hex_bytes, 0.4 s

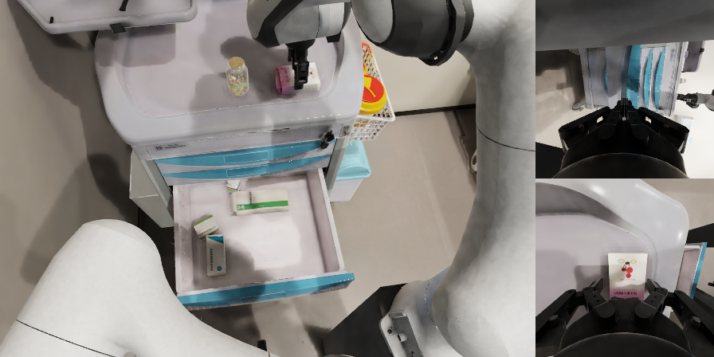R 67 736 682, -1 100 0, 14 1 -99, 85. L -13 1070 84, -13 19 97, -3 -98 19, 1. Camera 769, 0 88 47, 100 0 0

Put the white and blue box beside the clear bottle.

533C727548087FD54D000800800800800800800FFF
